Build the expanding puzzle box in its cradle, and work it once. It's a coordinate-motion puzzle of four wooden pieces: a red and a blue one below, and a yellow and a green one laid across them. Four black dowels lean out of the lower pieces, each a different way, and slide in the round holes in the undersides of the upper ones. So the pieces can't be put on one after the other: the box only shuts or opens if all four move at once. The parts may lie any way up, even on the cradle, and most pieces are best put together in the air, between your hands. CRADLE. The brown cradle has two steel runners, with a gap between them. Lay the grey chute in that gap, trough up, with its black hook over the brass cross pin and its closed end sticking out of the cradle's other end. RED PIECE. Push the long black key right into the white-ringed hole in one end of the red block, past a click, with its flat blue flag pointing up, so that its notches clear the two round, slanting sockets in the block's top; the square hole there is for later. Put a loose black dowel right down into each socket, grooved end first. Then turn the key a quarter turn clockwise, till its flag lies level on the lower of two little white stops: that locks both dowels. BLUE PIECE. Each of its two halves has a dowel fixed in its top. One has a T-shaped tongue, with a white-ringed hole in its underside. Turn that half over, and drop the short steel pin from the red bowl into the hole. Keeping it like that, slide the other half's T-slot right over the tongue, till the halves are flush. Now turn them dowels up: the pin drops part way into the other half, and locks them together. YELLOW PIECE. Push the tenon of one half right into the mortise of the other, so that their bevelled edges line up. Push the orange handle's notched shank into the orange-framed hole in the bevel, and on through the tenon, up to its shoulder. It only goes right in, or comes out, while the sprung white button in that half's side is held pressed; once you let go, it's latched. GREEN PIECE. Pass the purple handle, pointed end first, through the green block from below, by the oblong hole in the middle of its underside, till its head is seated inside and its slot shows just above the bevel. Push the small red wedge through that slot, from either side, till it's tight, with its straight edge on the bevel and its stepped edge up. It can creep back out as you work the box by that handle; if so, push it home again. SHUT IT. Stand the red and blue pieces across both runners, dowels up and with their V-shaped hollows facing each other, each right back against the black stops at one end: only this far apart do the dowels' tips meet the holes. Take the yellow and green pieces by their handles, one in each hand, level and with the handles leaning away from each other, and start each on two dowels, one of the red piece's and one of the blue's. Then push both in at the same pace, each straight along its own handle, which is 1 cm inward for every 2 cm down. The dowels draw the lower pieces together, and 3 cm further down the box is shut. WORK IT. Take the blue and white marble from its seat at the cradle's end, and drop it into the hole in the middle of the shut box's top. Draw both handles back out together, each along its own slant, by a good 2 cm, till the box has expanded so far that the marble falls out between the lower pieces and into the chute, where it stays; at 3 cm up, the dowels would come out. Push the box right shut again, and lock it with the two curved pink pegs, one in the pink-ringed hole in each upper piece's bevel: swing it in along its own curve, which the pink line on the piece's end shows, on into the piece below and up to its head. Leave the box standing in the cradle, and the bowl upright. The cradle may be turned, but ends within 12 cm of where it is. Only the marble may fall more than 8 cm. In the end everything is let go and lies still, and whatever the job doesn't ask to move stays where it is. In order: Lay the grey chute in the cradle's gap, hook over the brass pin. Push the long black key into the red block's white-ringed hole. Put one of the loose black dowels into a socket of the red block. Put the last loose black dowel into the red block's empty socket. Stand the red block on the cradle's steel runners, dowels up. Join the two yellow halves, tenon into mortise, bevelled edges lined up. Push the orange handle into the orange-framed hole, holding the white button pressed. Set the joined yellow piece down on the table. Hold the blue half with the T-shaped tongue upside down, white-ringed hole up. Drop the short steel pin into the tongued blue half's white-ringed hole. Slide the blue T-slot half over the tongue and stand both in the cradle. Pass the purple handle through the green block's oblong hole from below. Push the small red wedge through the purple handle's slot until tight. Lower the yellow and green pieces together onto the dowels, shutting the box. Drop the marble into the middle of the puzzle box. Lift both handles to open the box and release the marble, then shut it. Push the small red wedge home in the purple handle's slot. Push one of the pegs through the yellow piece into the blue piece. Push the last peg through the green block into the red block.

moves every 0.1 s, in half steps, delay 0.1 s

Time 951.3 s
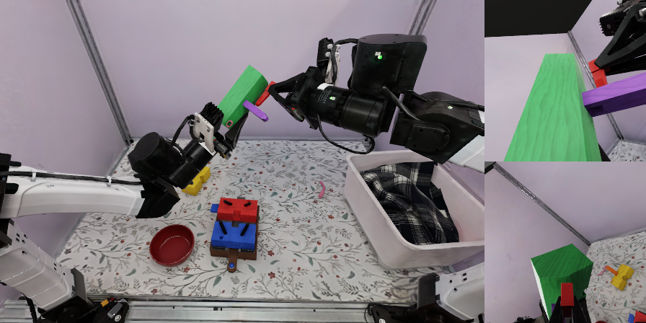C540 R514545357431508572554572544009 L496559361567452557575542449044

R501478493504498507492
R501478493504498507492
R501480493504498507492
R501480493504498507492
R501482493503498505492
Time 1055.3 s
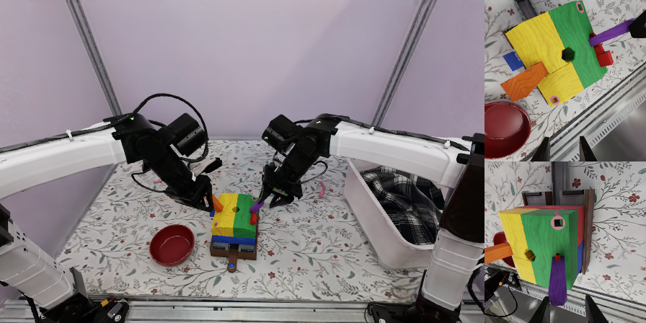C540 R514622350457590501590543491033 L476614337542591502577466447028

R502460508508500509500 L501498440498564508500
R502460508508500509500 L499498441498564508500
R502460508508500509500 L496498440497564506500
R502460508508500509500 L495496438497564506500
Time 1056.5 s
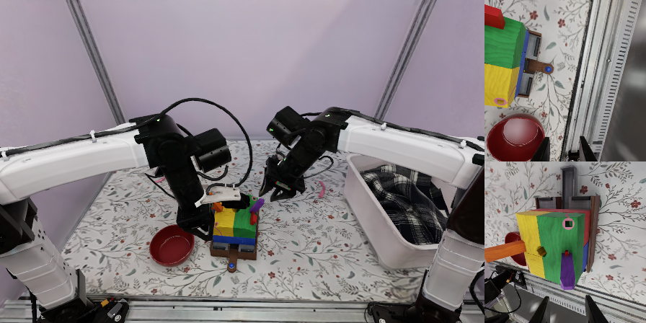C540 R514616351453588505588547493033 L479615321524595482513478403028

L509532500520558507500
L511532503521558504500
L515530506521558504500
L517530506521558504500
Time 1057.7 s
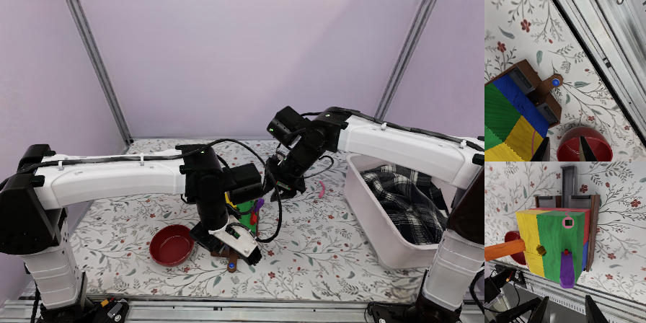C540 R514616351453588504588547493033 L486628321504600499439501421028

L514532504516558512500
L514530504517558514500
L514528504516558512500
L514528501515558515500
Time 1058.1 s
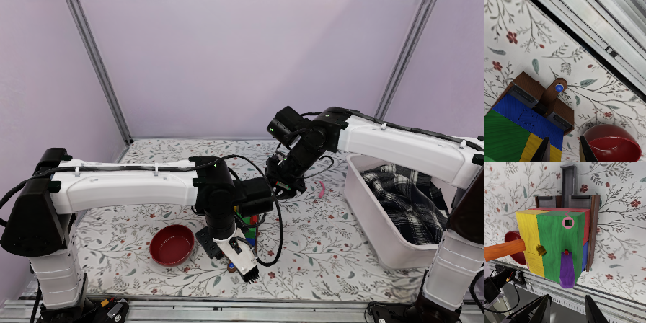C540 R514616351453588504588547493033 L488632321500600505422503438028

L513532502514554513500
L511538503512550514500
L507544508511540512500
L499550507509532511500
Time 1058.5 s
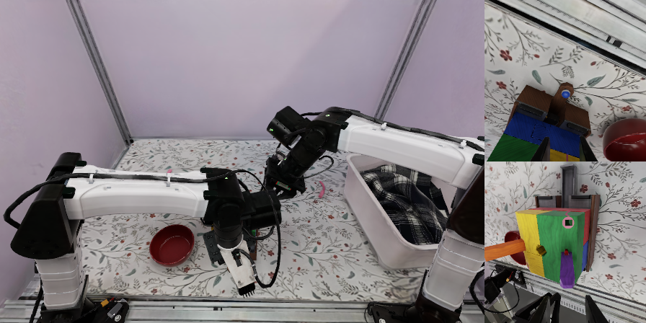C540 R514616351453588504588547493033 L492636321498599513407503462028

L492550507504522511500
L486550503501516511500
L484546504500510512500
L481542504499506510500
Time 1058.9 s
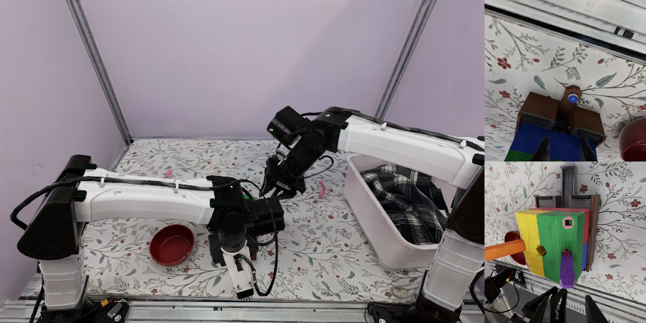C540 R514616351453588504588547493033 L494640322498599517404503472028

L481542504499504510500
L480538505499502510500
L479538503499502510500
L479538503499500510500
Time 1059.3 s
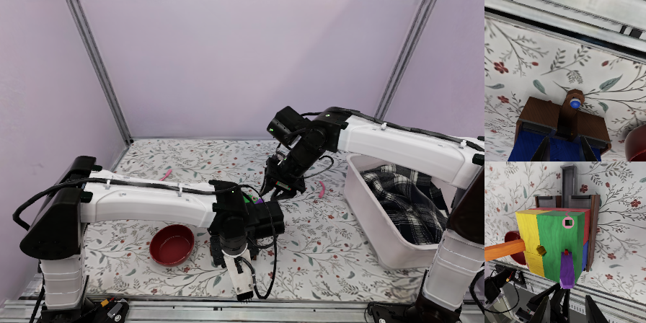C540 R514616351453588504588547493033 L495643322499598517403503474028

L476534502499500510500
L478530501497500511500
L477526499497500511500
L477524499497500511500
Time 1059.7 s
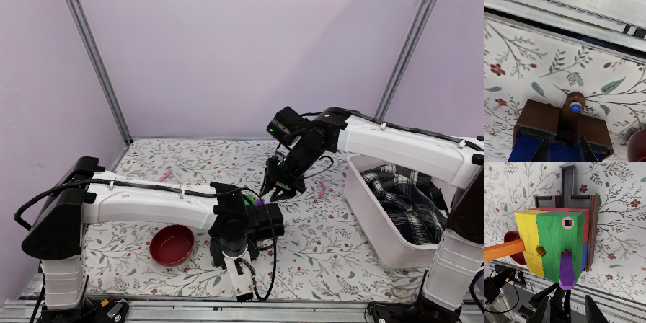C540 R514617351453588504588547493033 L495644323499598518403503474028

L477522499497500511500
L477522499498500508500
L477522499498500508500
L477522499496500509500
L477518499497500511500
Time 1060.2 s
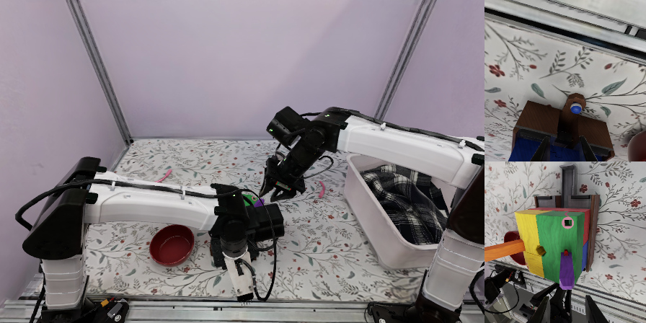C540 R514617351453588504588547493033 L495645323499598518403503474028

L477518499497500511500
L477518499496500509500
L479518500498500508500
L479518500498500508500
L478518501498500508500
L477518499496500509500
L477518499497500511500
L477518499497500511500
L477518499496500509500
L479518500498500508500
L479518500498500508500
L478518501498500508500
L477518499496500509500
L477518499497500511500
L477518499497500511500
L477518499497500511500
L479516500498500508500
L480516502498500508500
L480516502498500508500
L480516502498500508500
L480516502498500508500
L479516500498500508500
L480516502498500508500
L482514501498500508500
L485510502498500505500
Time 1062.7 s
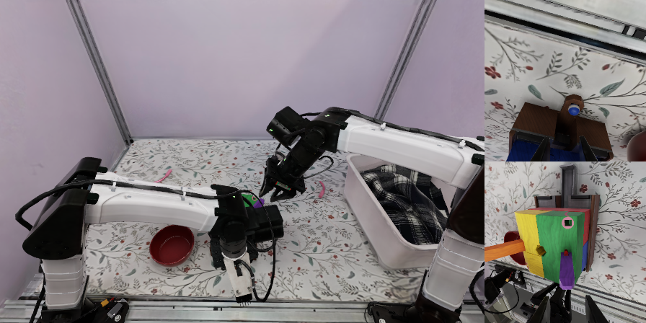C540 R514617351453588504588547493033 L494646323498598517403502475028

L485510502498500505500
L485510502498500505500
L486510503
L488508502
L488508502
L488508502
L488508502
L488508502
L488508502
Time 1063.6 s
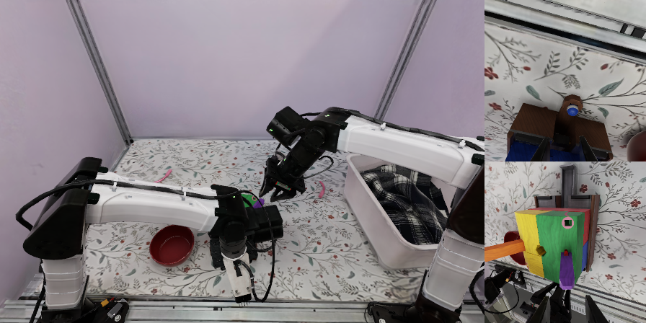C540 R514617351453588504588547493033 L494646323497598517403501475028

L491506500
L495504498
hold
hold
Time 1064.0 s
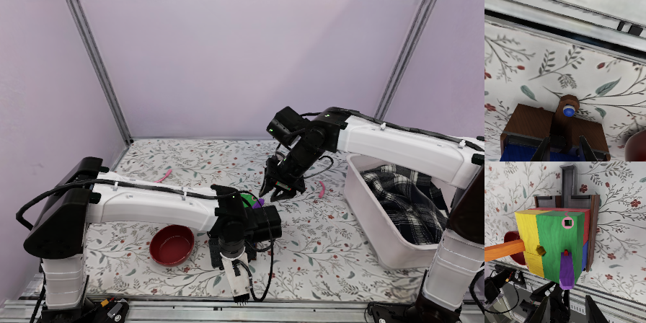C540 R514617351453588504588547493033 L493647323496598517403500475028

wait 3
L497504499
L498506501
L497514504499500503500
L497522506
L496532509
L497536511499500503500
